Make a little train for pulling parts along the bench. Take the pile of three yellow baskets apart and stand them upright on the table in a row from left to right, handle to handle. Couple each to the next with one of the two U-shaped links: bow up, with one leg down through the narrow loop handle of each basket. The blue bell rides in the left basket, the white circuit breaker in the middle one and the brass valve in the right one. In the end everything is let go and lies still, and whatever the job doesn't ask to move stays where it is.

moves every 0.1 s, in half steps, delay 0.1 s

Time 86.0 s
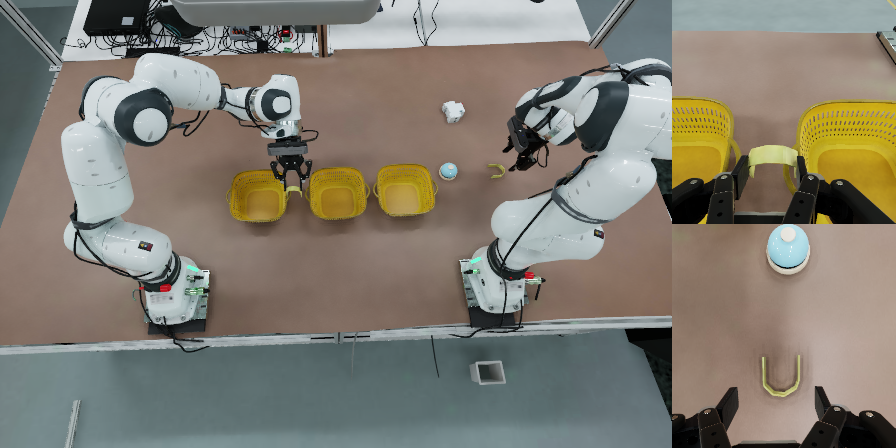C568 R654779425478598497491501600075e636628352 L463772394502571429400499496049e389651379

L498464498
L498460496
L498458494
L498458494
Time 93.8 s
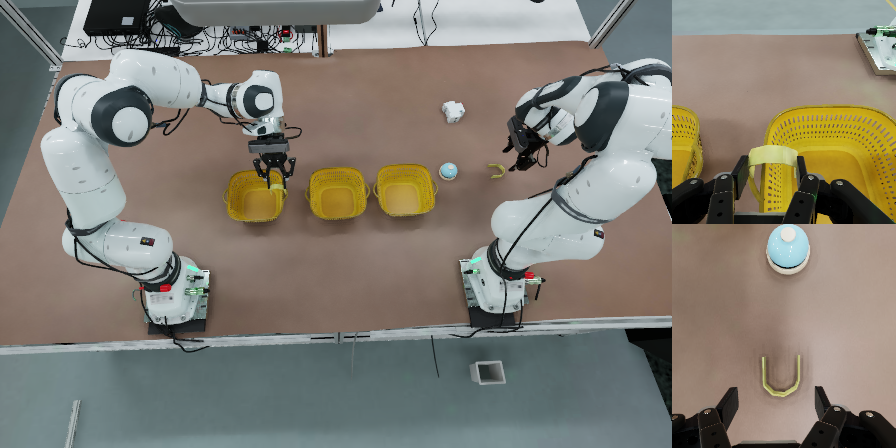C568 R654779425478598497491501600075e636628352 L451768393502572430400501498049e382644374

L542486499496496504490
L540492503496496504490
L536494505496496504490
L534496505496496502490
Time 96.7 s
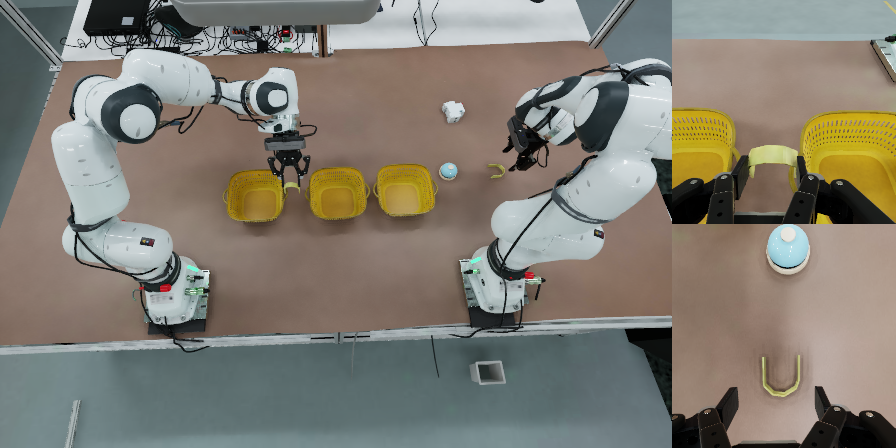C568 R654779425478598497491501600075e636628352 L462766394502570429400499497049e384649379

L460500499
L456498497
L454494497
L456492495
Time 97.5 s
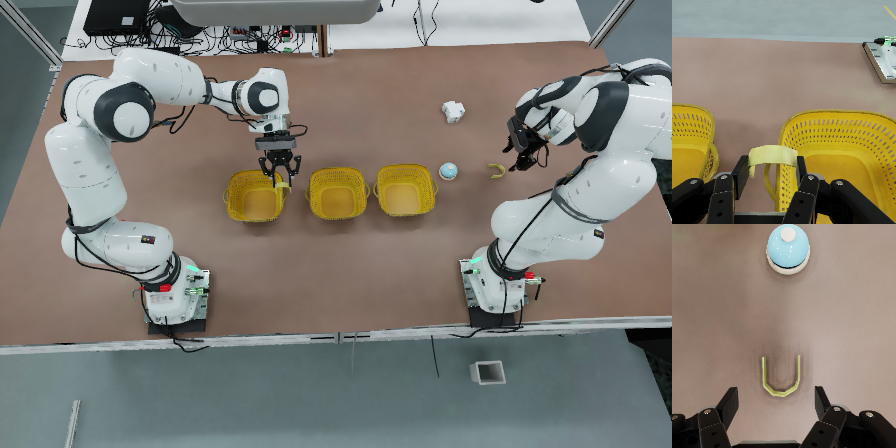C568 R654779425478598497491501600075e636628352 L454767394502570428400498495049e381647378

L466494495
L470494497
L476494497
L480494497
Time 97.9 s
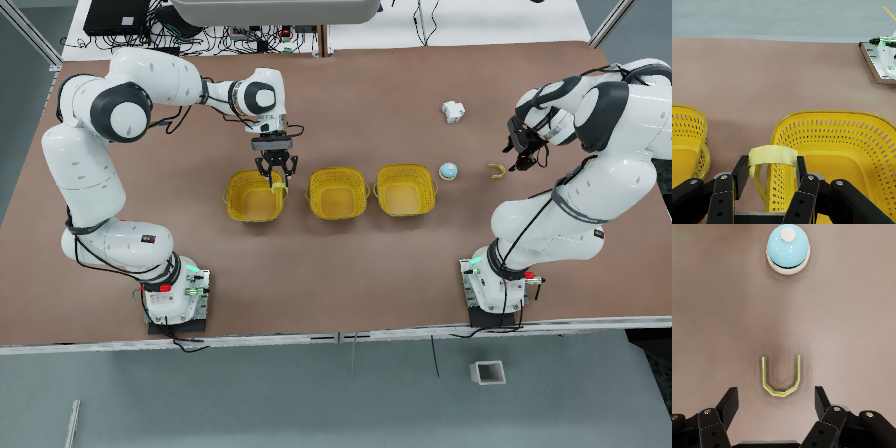C568 R654779425478597497491501600075e636628352 L452766394502570428400498495049e380646377

L484494498
L486494498
L488494498
L490496500
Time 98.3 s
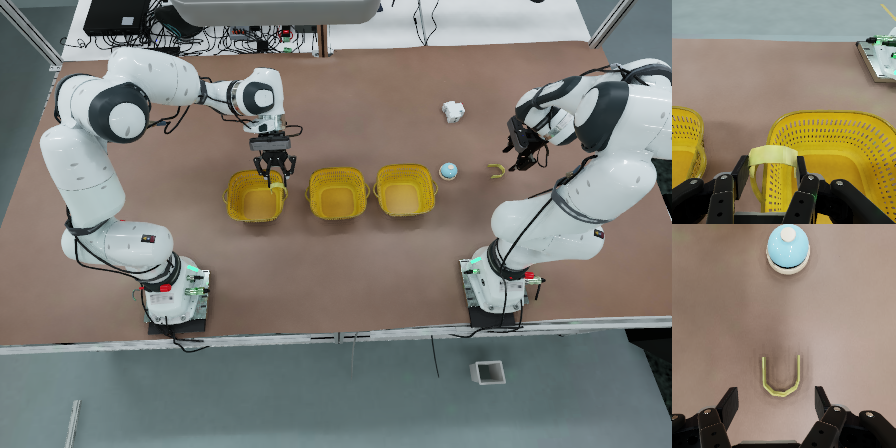C568 R654779425478597497491501600075e636628352 L450766394502570428400499497049e380645376

L496498500
hold
L508502500
L510504500
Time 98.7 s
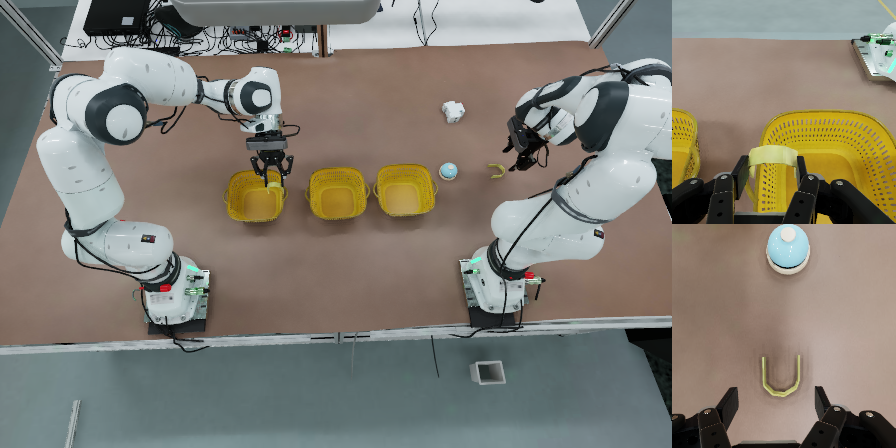C568 R654779425478597497491501600075e636628352 L448765394501571429400499498049e380644375

L510504500
L510504498
L508502498
L508502498
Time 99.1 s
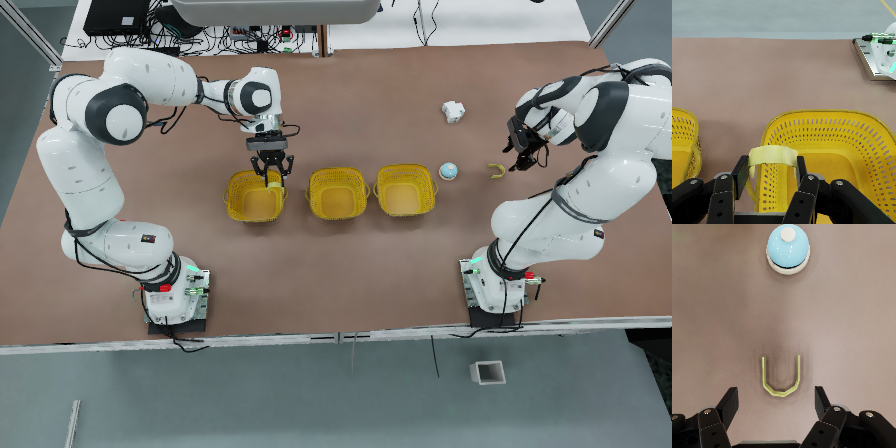C568 R654779425478597497491501600075e636628352 L449765394501571430400499497049e380644375

L506502500
L504502500
L504502500
hold
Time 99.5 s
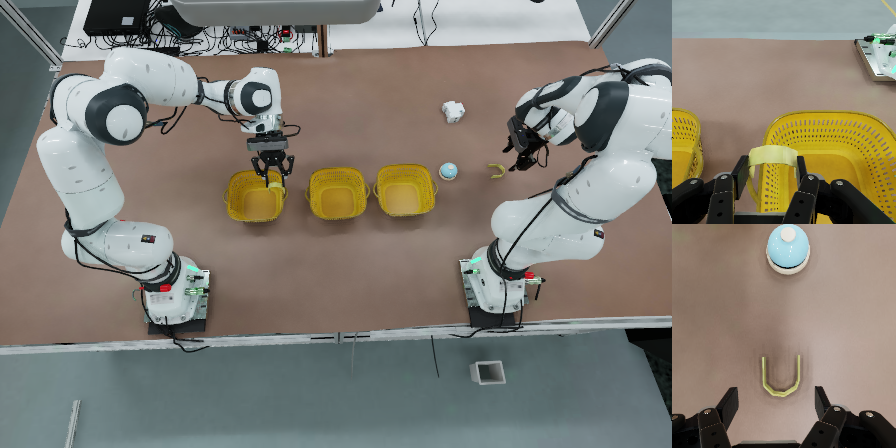C568 R654779425478597497491501600075e636628352 L449765393502571429400499497049e380644375

hold
hold
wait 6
L500506502
L500512500
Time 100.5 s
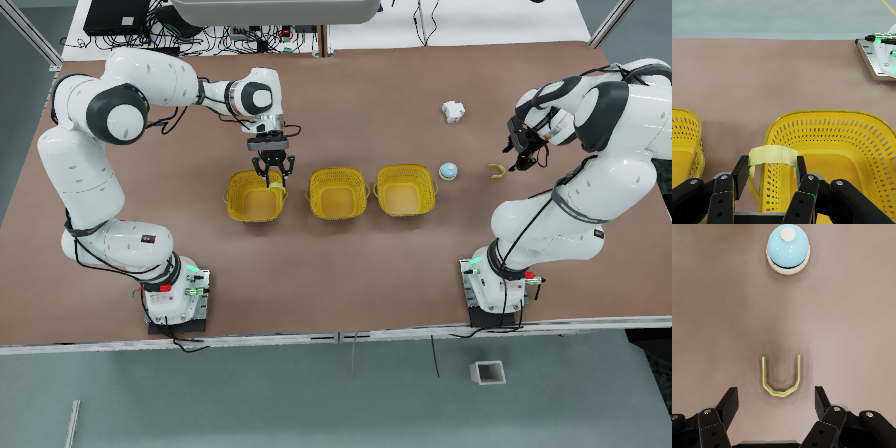C568 R654779425478597497491501600075e636628352 L450766394502571429400500497049e380644375

L498518500
L498522500
L498524500
L498524500
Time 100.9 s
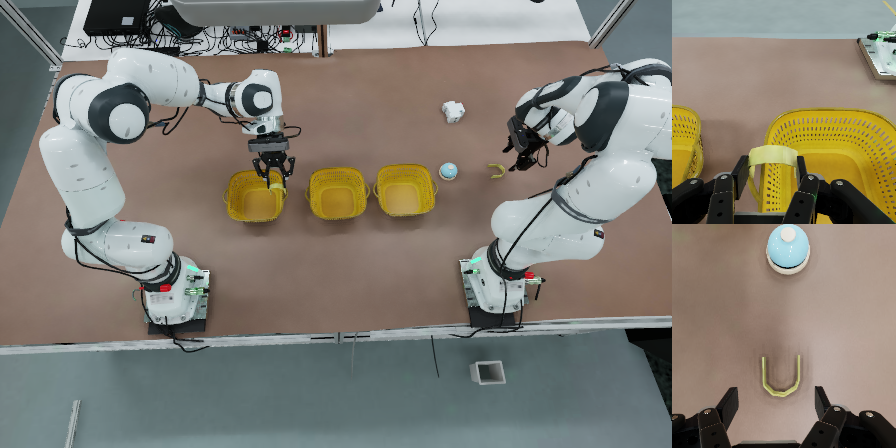C568 R654779425478597497491501600075e636628352 L450768393503570429400500496049e380645376

L502518502
L504512502
L508506504
L510504504
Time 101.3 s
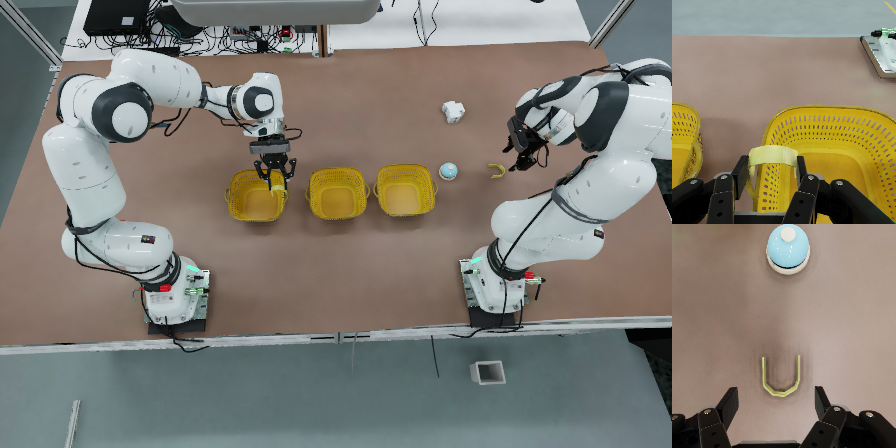C568 R654779425478597497491501600075e636628352 L451770393503570428400500496049e381647378

L506496504
L502488504
L498482502
L496476502e488492494
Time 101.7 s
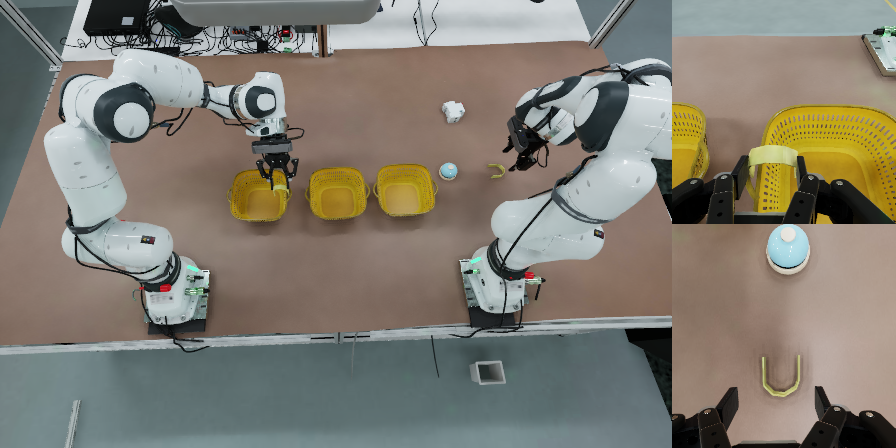C568 R654779425478597497491501600075e636628352 L453770394503570429400501496049e381647378

L494470498e486488490
L492466496
L496470496
L502476498502498506490
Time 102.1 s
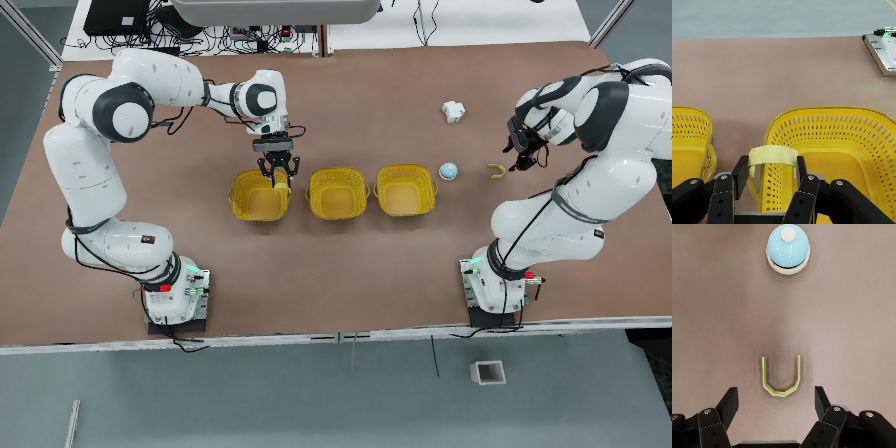C568 R654779425478597497491501600075e636628352 L454768394504570429400502497049e381647378

L510480496502498508490
L516482496500498508490
L520486497500498508490
L524490497500500506490
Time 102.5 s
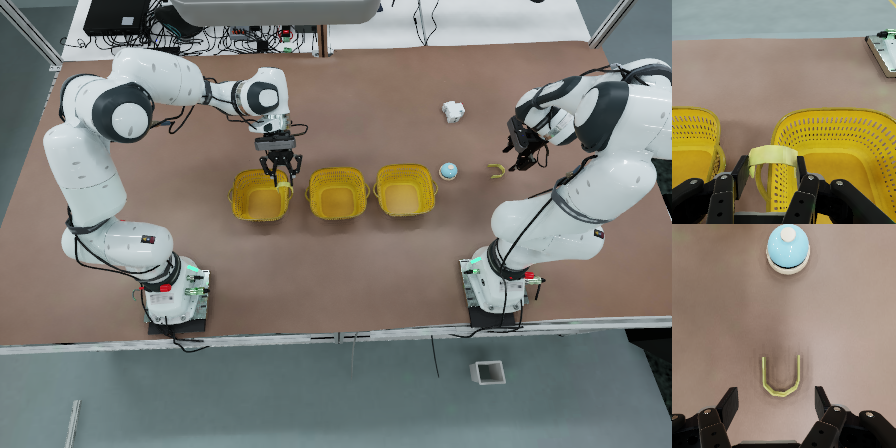C568 R654779425478597497491501600075e636628352 L457766395504571429400502496049e381647378

L524494497500500506490
L522496497498500506490
L520496497498498506490
L518496499498498508490
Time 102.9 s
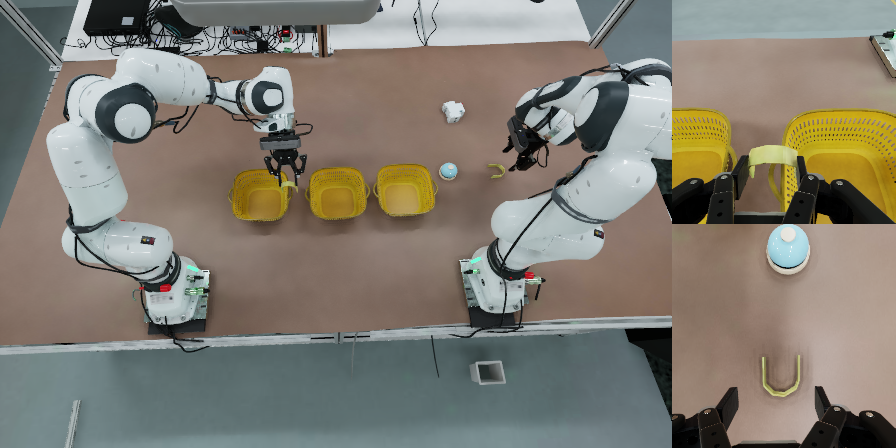C568 R654779425478597497491501600075e636628352 L461766394504571430400502497049e383648378

L516494498498498508490
L516494498500500506490
L510494496500500506490
L504494496500500506490
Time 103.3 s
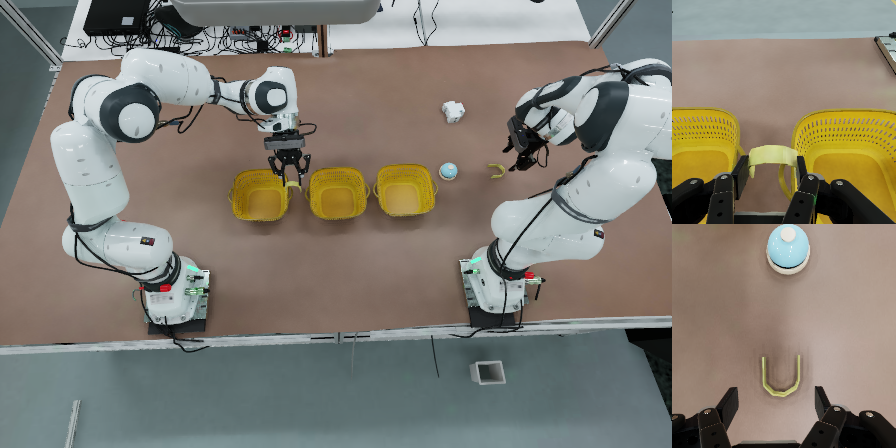C568 R654779425478597497491501600075e636628352 L464766395504571429400502496049e384649380

L500494496500500508490
L498494498500500508490
L496494498500500508490
L496494498500500508490
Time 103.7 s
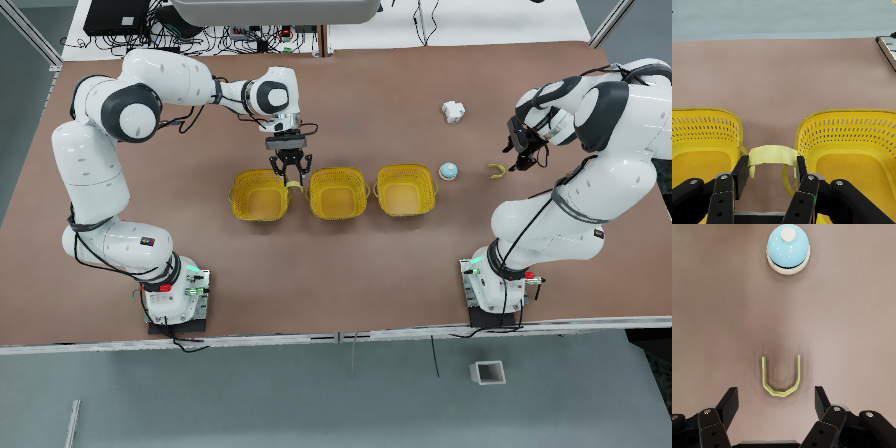C568 R654779425478597497491501600075e636628352 L465765395504570429400502496049e384650380

L494496498
L494500500
L494500502
L494500502
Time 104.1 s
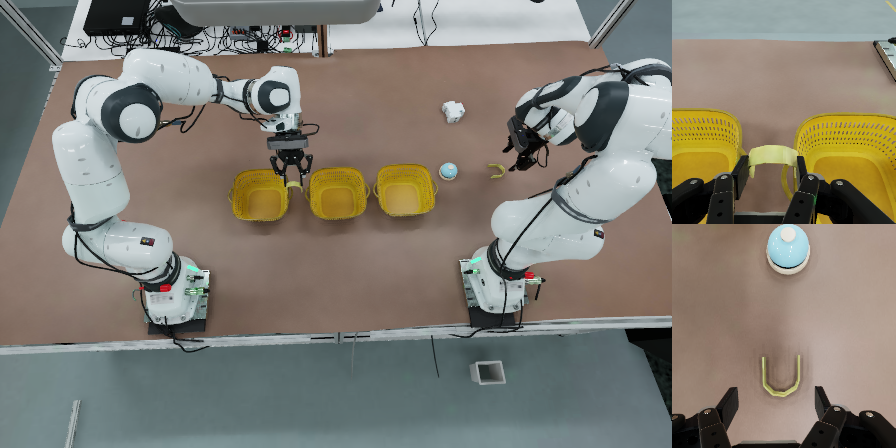C568 R654779425478597497491501600075e636628352 L464765394502571429400499496049e385650380

L496500502
hold
hold
hold
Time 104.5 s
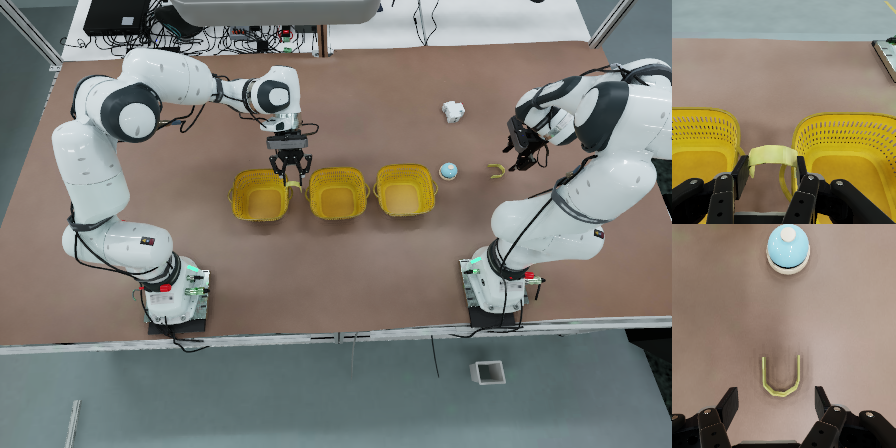C568 R654779425478597497491501600075e636628352 L464765394502571429400499496049e384650380

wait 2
L510502498
L522502499
L532504499
L540504501
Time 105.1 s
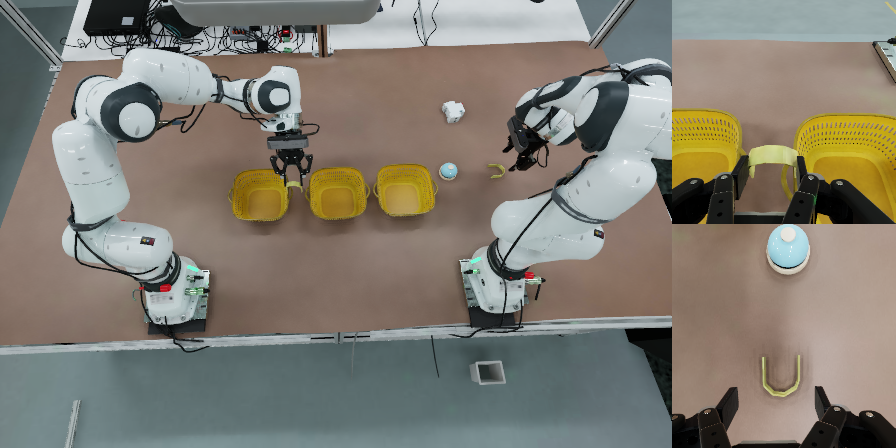C568 R654779425478597497491501600075e636628352 L465765394502570429400499496049e384650381

L544506501
L544508499
L544508499
L544508499
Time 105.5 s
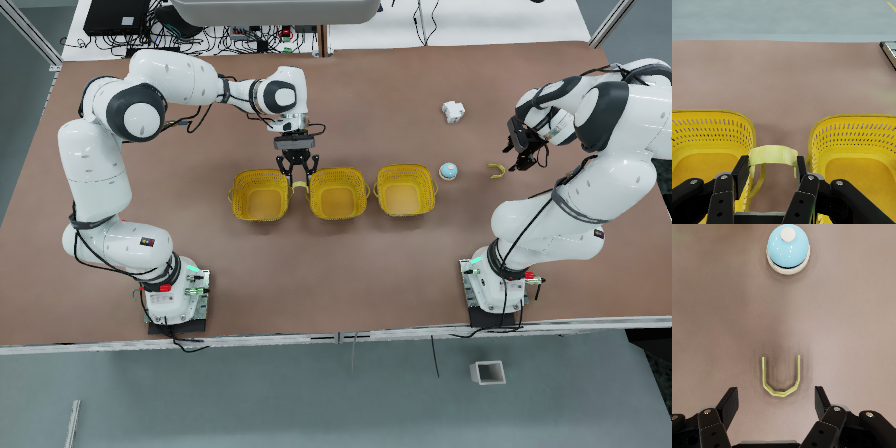C568 R654779425478597497491501600075e636628352 L470765394502570429400499496049e386653382

L542506501
L538506501
L532504501
L522504501
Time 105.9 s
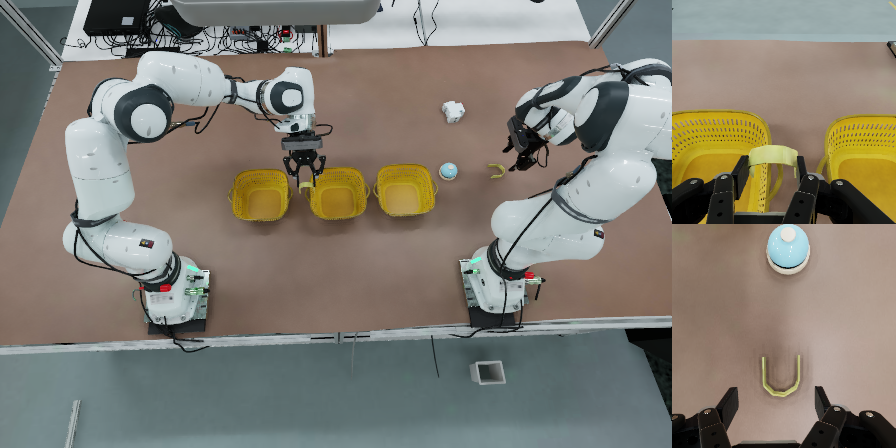C568 R654779425478597497491501600075e636628352 L476765394503570429400499496049e389655383

L520504501
L520504501
L522504501
L522504499
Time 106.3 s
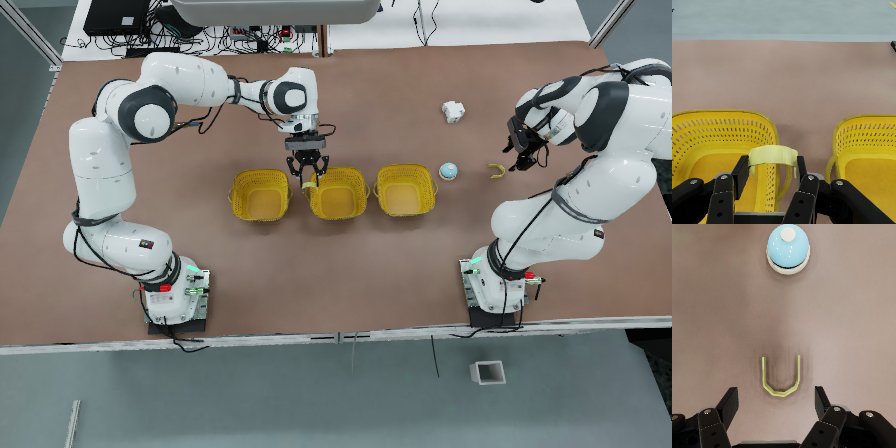C568 R654779425478597497491501600075e636628352 L478766394503570429400500496049e390657384

L518504499
L512504498
L508502500
L506502500
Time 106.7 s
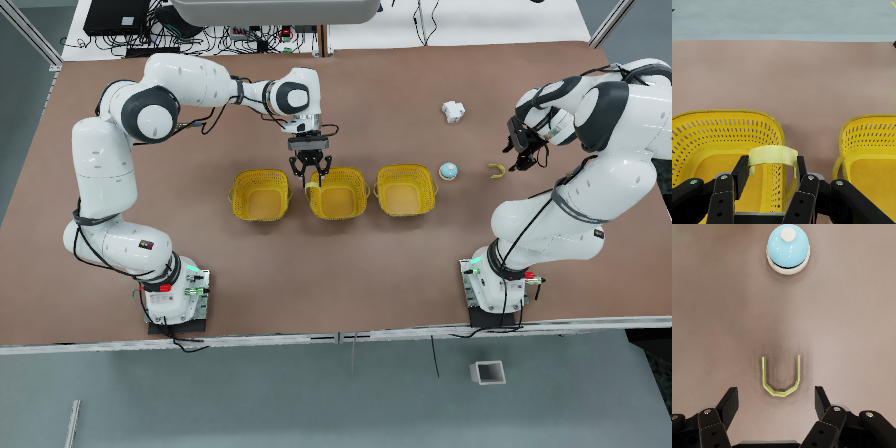C568 R654779425478597497491501600075e636628352 L480766394503570429400500496049e391658385

L506502500
L504502500
L504504500
L502504500
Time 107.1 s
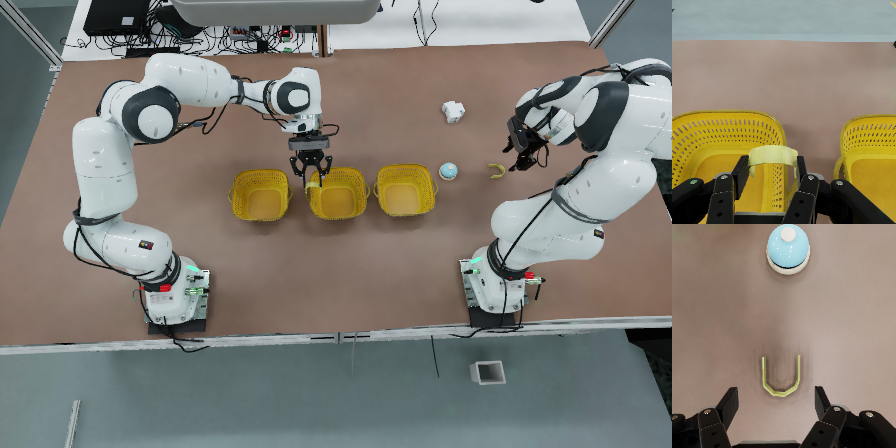C568 R654779425478597497491501600075e636628352 L481766394502570429400499496049e391658385

hold
hold
hold
hold
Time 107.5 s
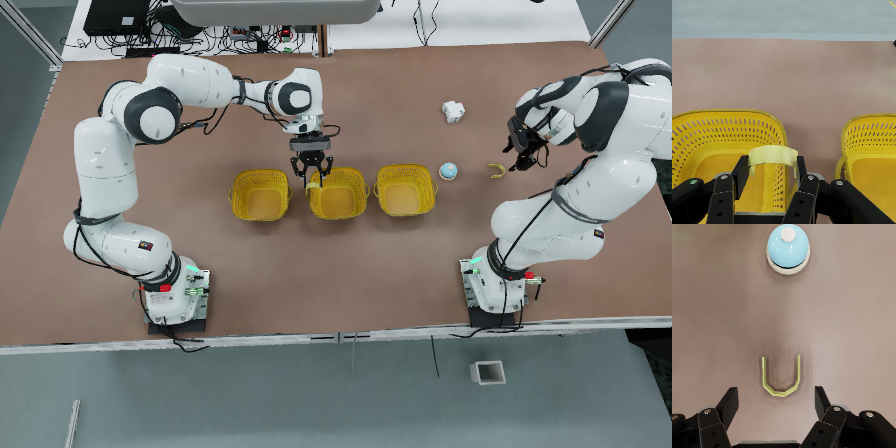C568 R654779425478597497491501600075e636628352 L481766394502571429400499496049e392658384

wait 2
L500504500
L500510498
L500516498
L500522498
L502526500
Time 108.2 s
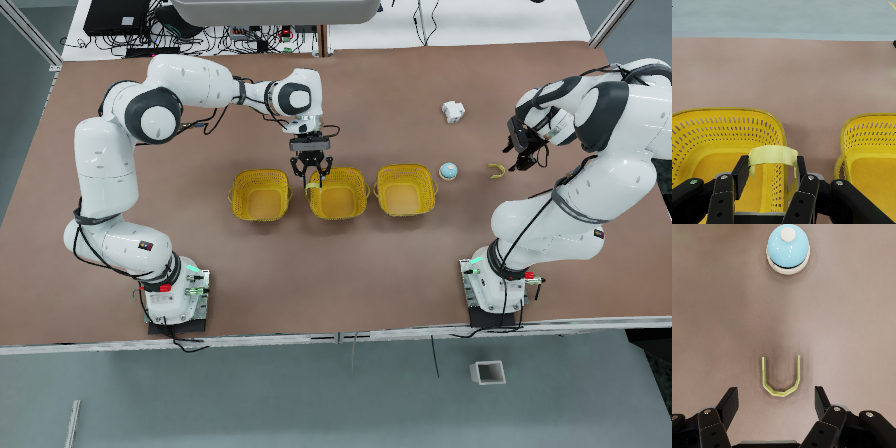C568 R654779425478597497491500600075e636628352 L480767394501570429400498496049e392658385

L504528502
L500522504
L496516504
L492512504
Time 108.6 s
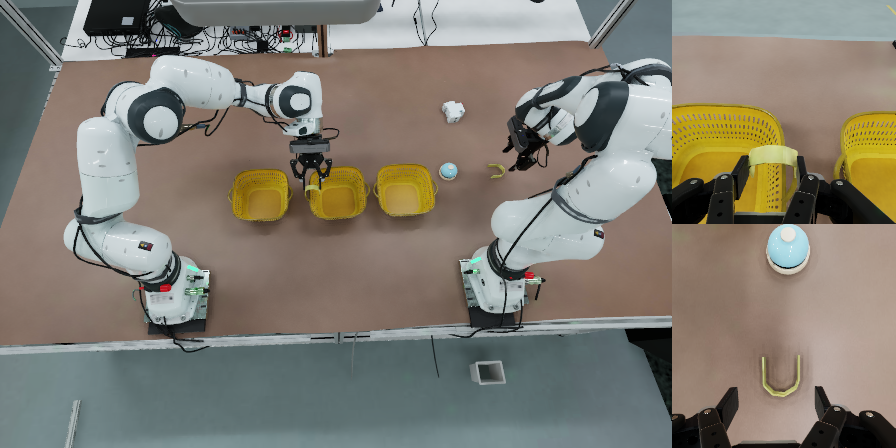C568 R654779425478597497491500600075e636628352 L480769393501570428400497496049e393660386

L488510504
L488502502
L490494502502500494490
L490486500502502494490
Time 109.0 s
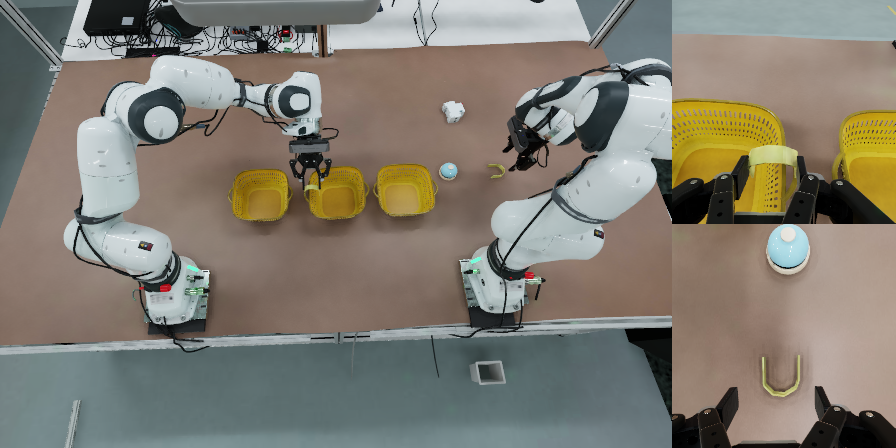C568 R654779425478597497491500600075e636628352 L479770394501570428400497496049e393660386

L490478500502502494490
L490470500502502494490
L490464498
L482468495
L472474493
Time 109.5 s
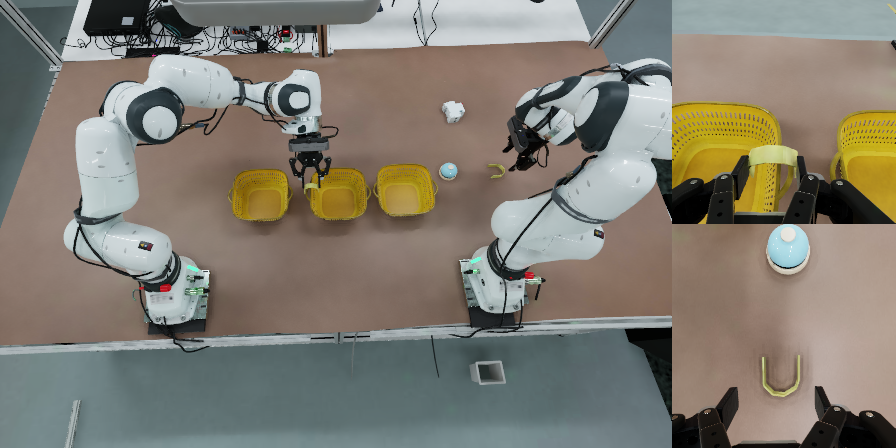C568 R654779425478597497491500600075e636628352 L479768394501570429400497496049e392659385

L464480491
L458486489
L456486487
L456486485
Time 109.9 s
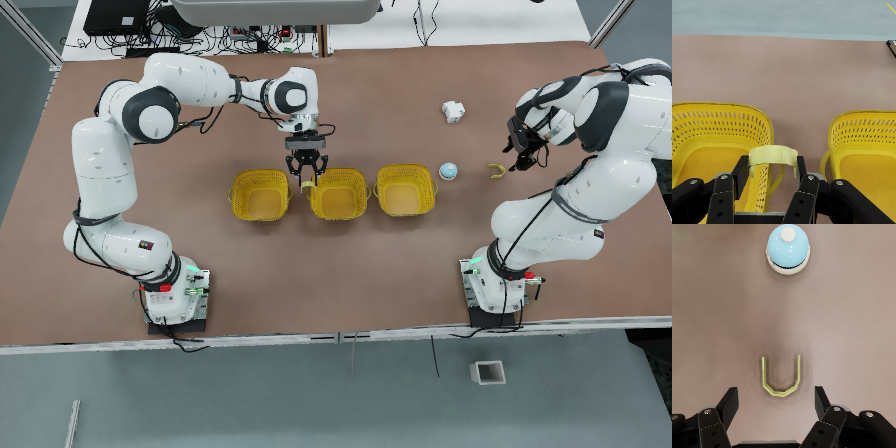C568 R654779425478597497491500600075e636628352 L476767395501570429400497496049e391657384

L459486483
L465486483
L469486483500500494490
L473486483500500494490
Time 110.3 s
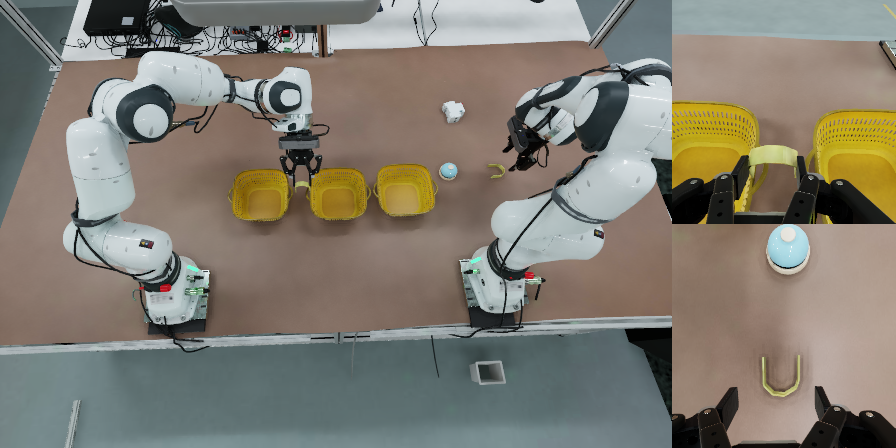C568 R654779425478597497491500600075e636628352 L471767395500570429400496497049e389655384

L473486483500500494490
L473486483500500492490
L476486485500498492490
L482486485500498492490
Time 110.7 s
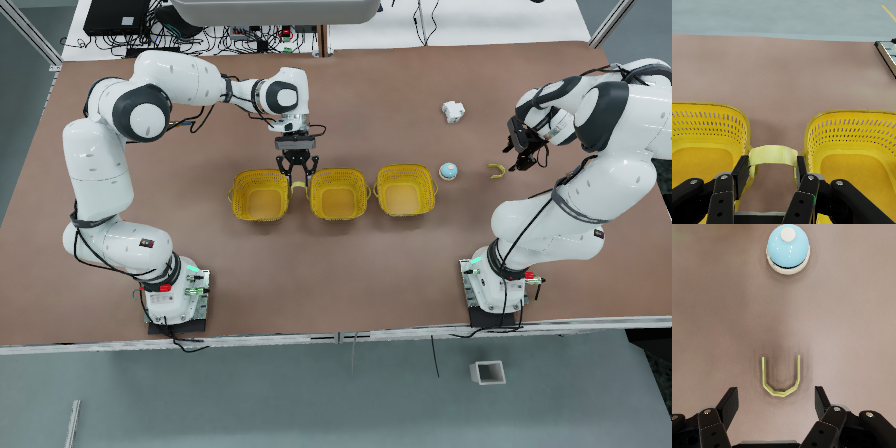C568 R654779425478597497491500600075e636628352 L468767395499570429400496497049e387654383

L490488486502498492490
L495488484500498492490
L496488484500498492490
L494490486500498494490
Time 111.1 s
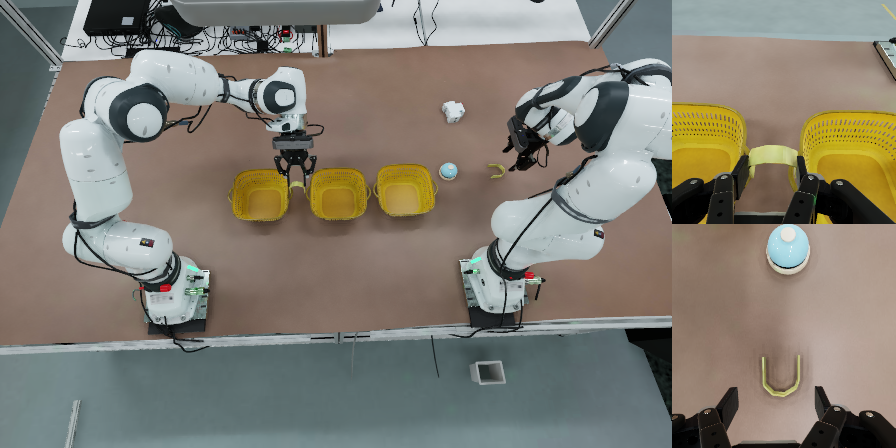C568 R654779425478597497491500600075e636628352 L467766394500570429400497497049e386653382

L494494490
L496498494
hold
hold
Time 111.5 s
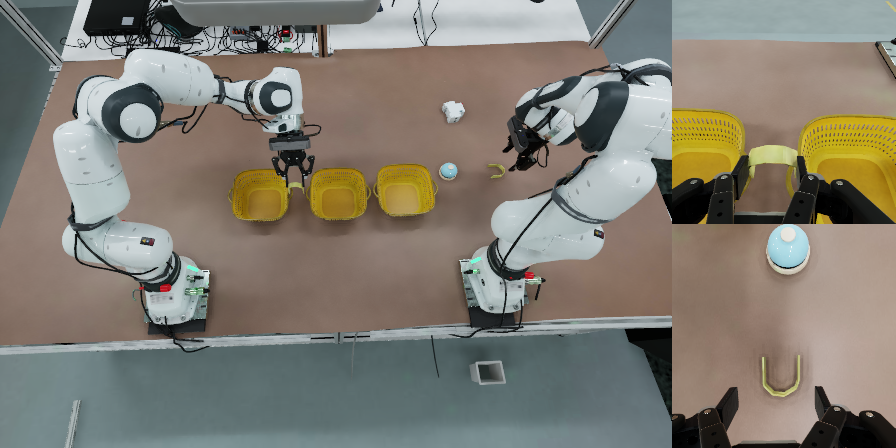C568 R654779425478597497491500600075e636628352 L466765393502571429400499496049e385650380

L504502500
L504502502
L504502502
L504502502
L504502502
L504502502
L504502502
L504502502
L504502502
L504502502
L504502502
L504502502
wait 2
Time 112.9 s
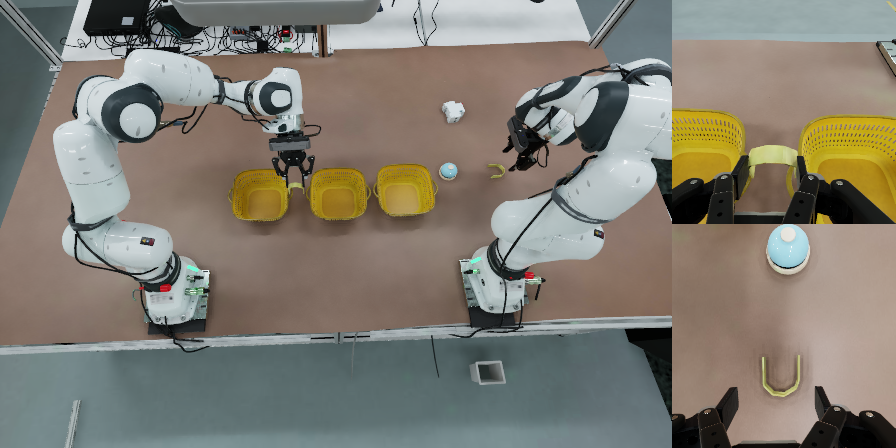C568 R654779425478597497491500600075e636628352 L466765393503570429400499496049e385650380

hold
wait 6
L504492500
L510486502
L534482503
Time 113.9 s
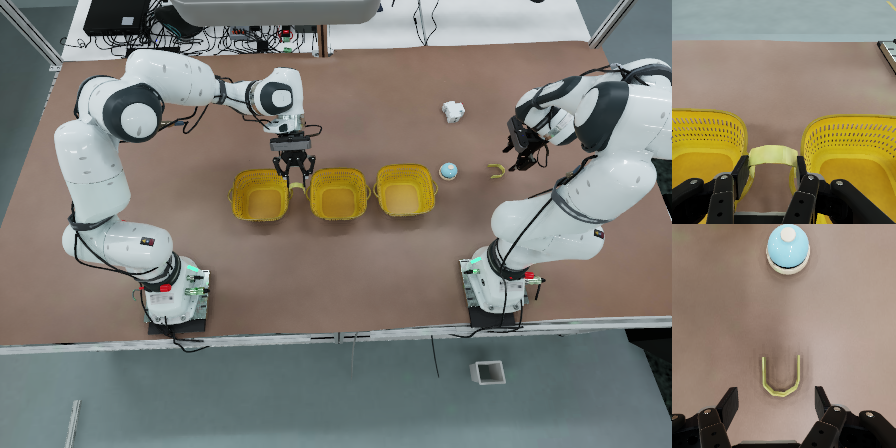C568 R654779425478597497491500600075e636628352 L467765393503570429400500496049e385651381

L558482504
L578488504
L590496505
L588512505
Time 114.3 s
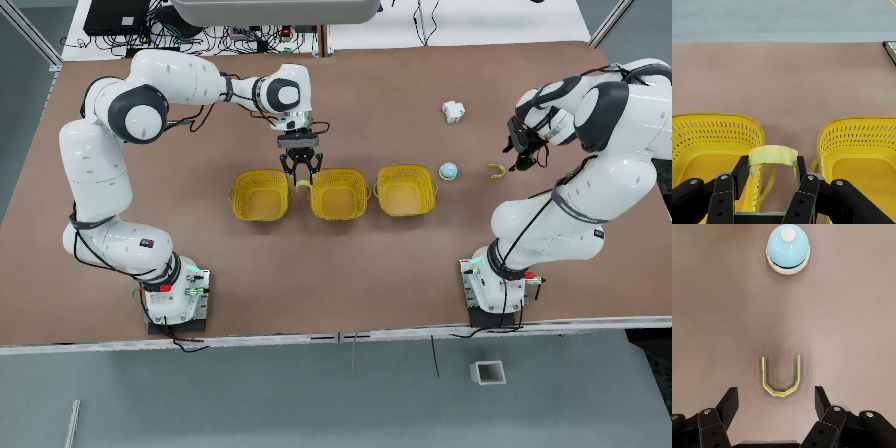C568 R654779425478597497491500600075e636628352 L475762394503571430400501497049e388653381

L582526509
L554544510
L528556513
L508552514
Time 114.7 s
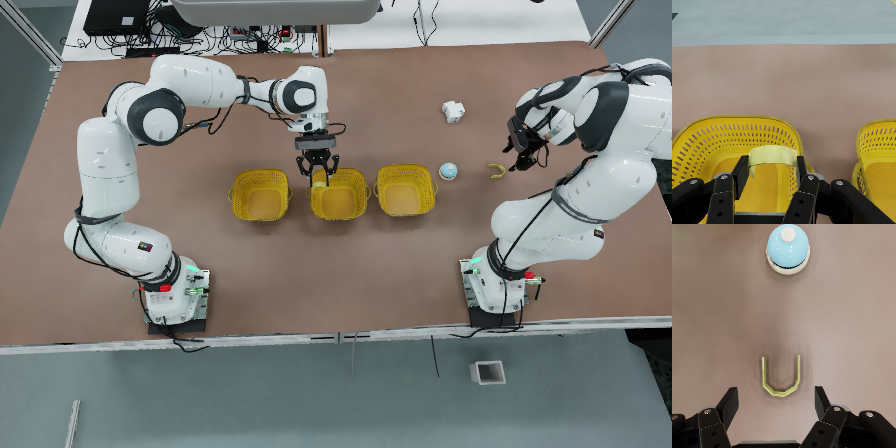C568 R654779425478597497491500600075e636628352 L487764393504570428400501496049e394659385

L498544516
L496528516506500504490
L498516516508500504490
L494510514508500504490
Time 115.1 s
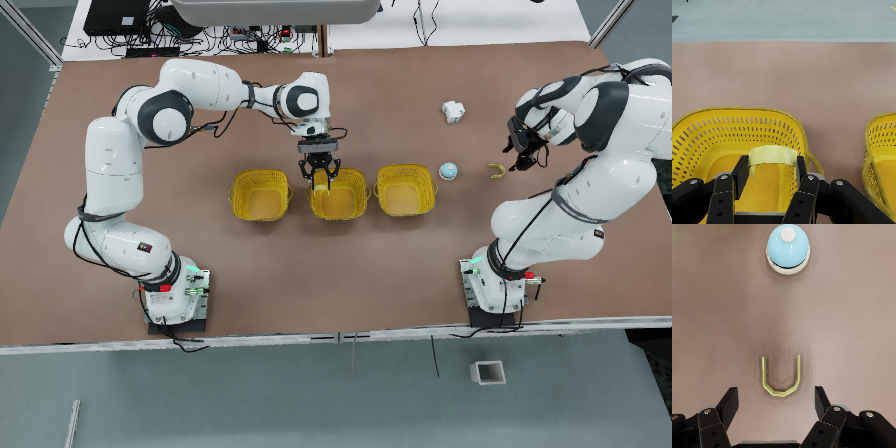C568 R654779425478597497491500600075e636628352 L487769393503568427400501496049e396664387

L490510514508500504490
L482510513508500504490
L474510513508500504490
L466510513506500504490
L460508511506500502490
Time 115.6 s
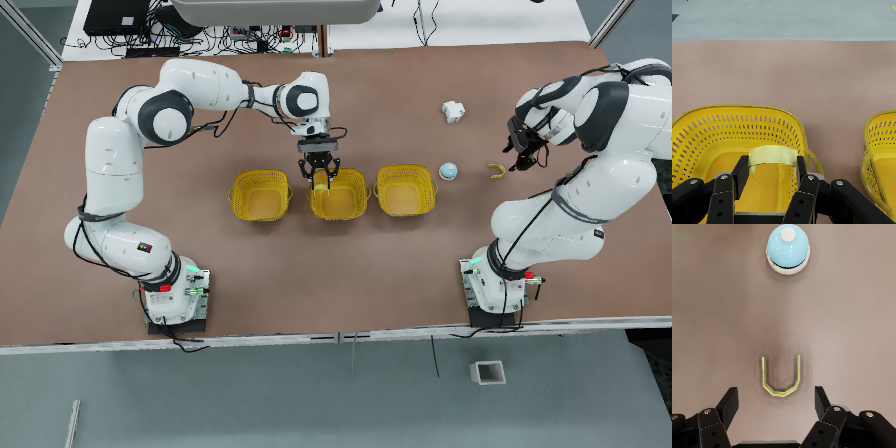C568 R654779425478597497491500600075e636628352 L487770394503568427400500496049e396664387

L456506509506502502490
L452504507506502502490
L456502505508504502490
L458500503508504502490
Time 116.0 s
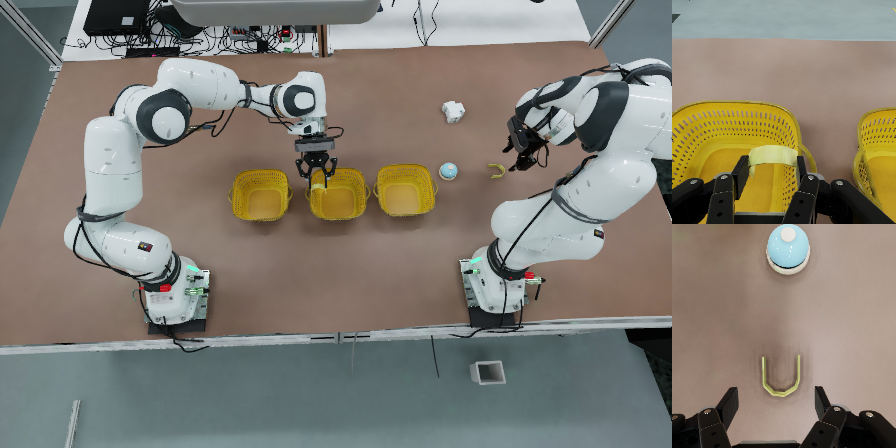C568 R654779425478597497491500600075e636628352 L484771395504568427400500495049e395664388

L464500501508504500490
L470500501508504500490
L472502503508504500490
L476502503508502500490
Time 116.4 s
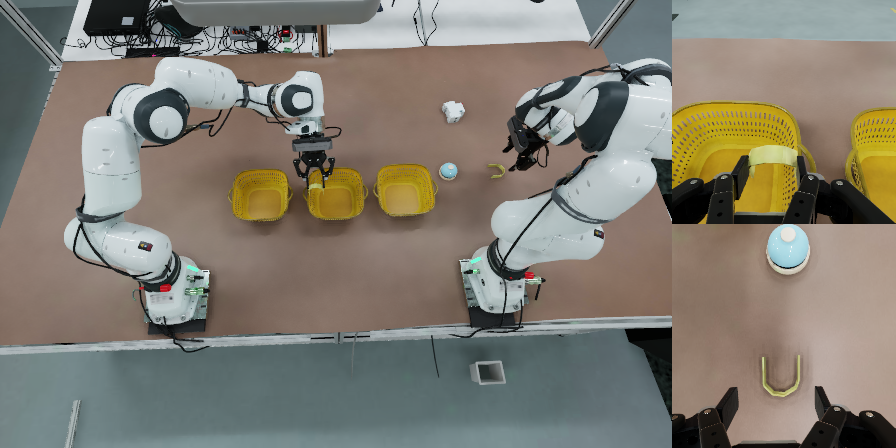C568 R654779425478597497491500600075e636628352 L483770395503568427400500495049e394663387

L476502503508502500490
L478502501508502500490
L484500502
L492498500
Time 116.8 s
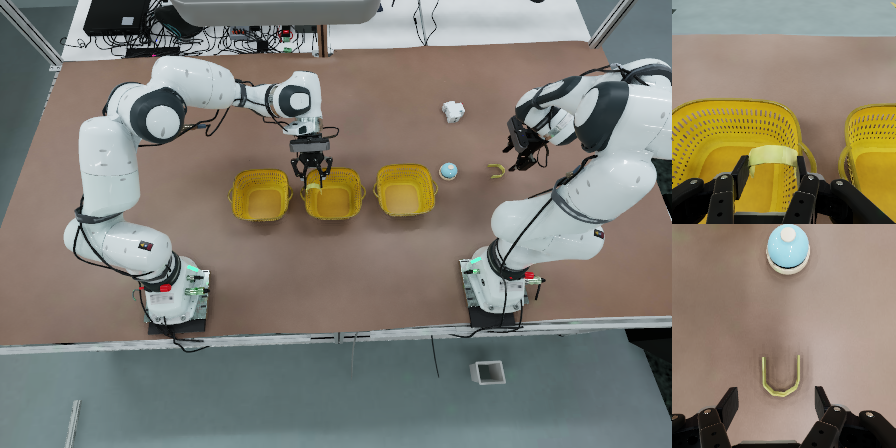C568 R654779425478597497491500600075e636628352 L480771395503570429400500496049e393661387

hold
hold
L506502500
L506502500
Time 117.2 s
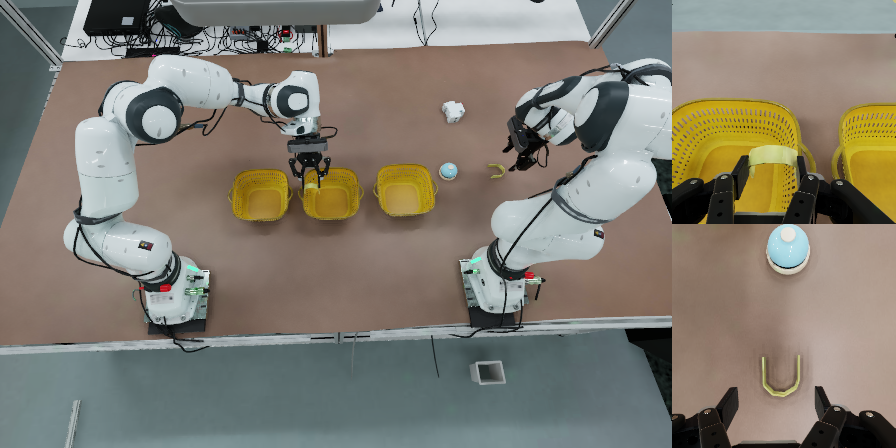C568 R654779425478597497491500600075e636628352 L479770395502571430400499496049e392659385

L506502500
L506502500
L504502500
L504502500
L504502500
L504504502
L504504502
L504502502
hold
L504498502
L502498502
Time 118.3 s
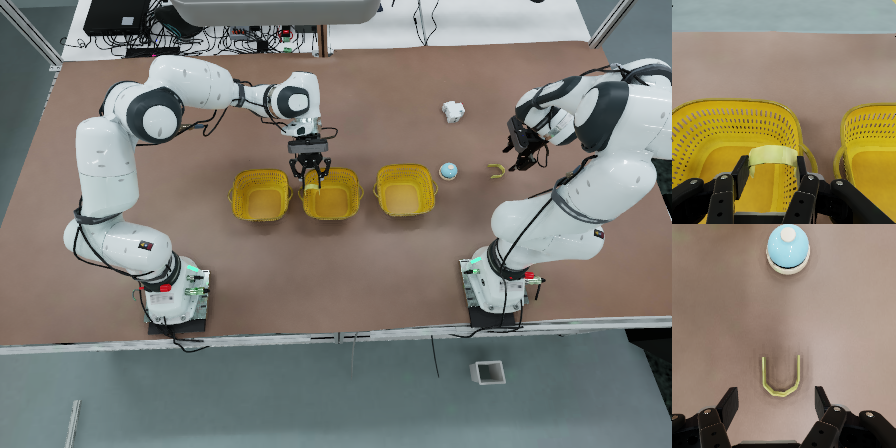C568 R654779425478597497491500600075e636628352 L479771395503571429400500496049e392660386

hold
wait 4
L504492500
L508484500
L502464500
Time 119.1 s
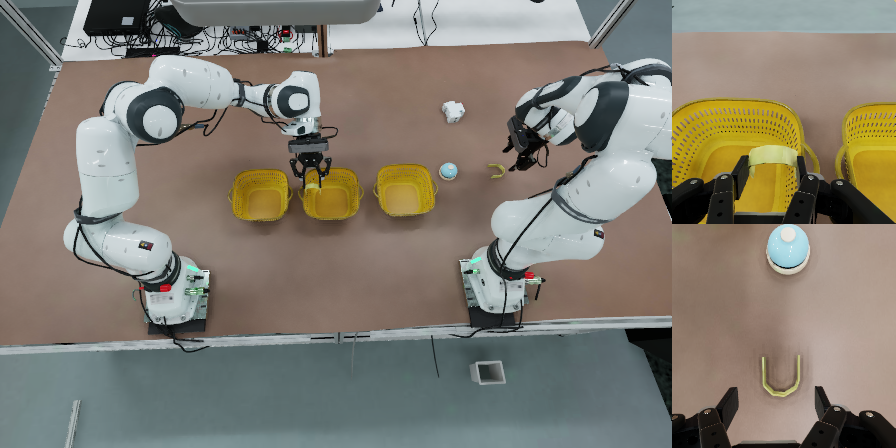C568 R654779425478597497491500600075e636628352 L480770395503571430400500496049e392660386

L494446498
L468450497
L442456496
L418468491
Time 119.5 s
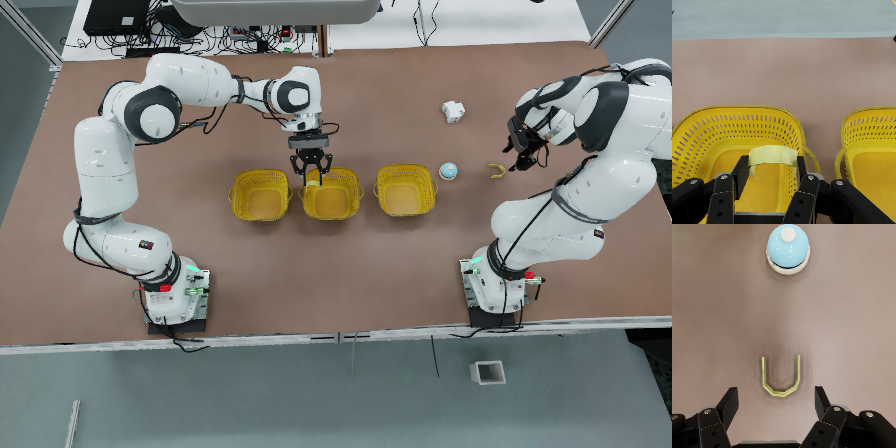C568 R654779425478597497491500600075e636628352 L480766396503570429400501497049e391658385

L404478485
L399484479
L399488477
L419502475
